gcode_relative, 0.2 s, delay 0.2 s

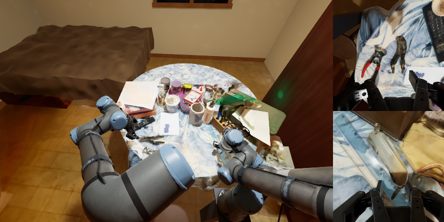R 308 -281 15, 23 -11 -97, -42 -91 0, 49. L 345 262 151, 1 -38 -92, 100 4 0, 63. Camera -125 64 937, 64 3 -77, 3 -100 -2

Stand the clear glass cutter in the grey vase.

T1 G91 G1 X0.5 Y-4.6 Z1.0 A-0.3 B-0.1 C0.9 S49.2
T2 G91 G1 X0.0 Y0.0 Z0.0 A0.0 B0.0 C0.0 S62.6
